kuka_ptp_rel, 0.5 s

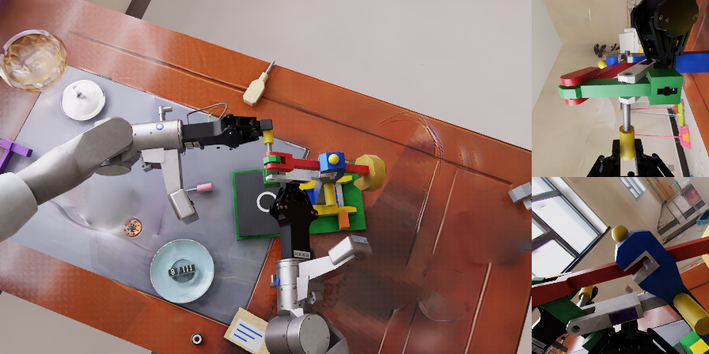R joints 15 25 -71 -93 58 -39 -27, 448 27 152, 93 37 0, 28 -68 -68, 0. L joints -37 45 65 -70 51 -34 36, 502 94 197, 44 -89 4, 3 -3 -100, 16. Camera 149 -37 1093, 29 11 -95, 35 -94 0

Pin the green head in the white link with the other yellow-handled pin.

L: PTP_REL {A1 0.93, A2 0.79, A3 0.02, A4 -2.02, A5 -0.21, A6 1.26, A7 -0.43}
L: GRIP(0.0)
